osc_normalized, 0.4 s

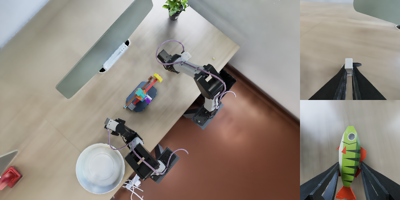R 334 -338 36, -3 -52 -86, -99 13 -5, 47. L 417 236 35, 84 22 -50, 26 -97 0, 10. Camera 240 50 1176, 7 -7 -100, -75 -66 0

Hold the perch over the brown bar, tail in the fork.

[0.183, -0.015, 0.580, 0.007, -0.031, 0.327, 0.93, 0.000, 0.000, 0.000, 0.000, 0.000, 0.000, 1.00]
